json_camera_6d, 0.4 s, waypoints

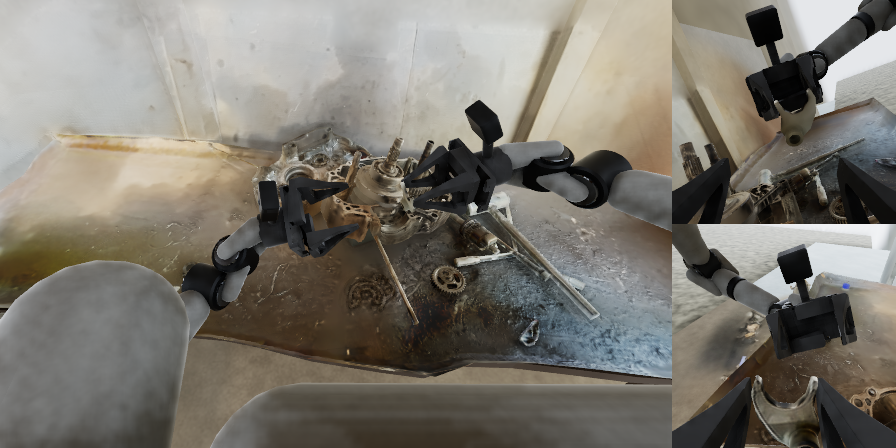R 115 -47 482, -95 30 -7, -27 -72 64, 40. L 15 -26 507, 95 -27 -13, 21 91 -37, 67. Base. Camera 550, 0 -70 -72
{"right": {"position": [0.115, -0.047, 0.482], "rotation": [-0.137, -0.626, -0.768, -0.274, -0.721, 0.637], "gripper": 0.040}, "left": {"position": [0.015, -0.026, 0.507], "rotation": [-0.221, -0.322, -0.921, 0.207, 0.907, -0.367], "gripper": 0.067}, "base": [0.000, 0.000, 0.000]}

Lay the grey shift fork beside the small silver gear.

{"right": {"position": [0.073, -0.052, 0.480], "rotation": [0.014, -0.666, -0.746, -0.246, -0.725, 0.643], "gripper": 0.000}, "left": {"position": [0.022, -0.029, 0.504], "rotation": [-0.255, -0.298, -0.920, 0.218, 0.909, -0.355], "gripper": 0.067}, "base": [0.000, 0.000, 0.000]}
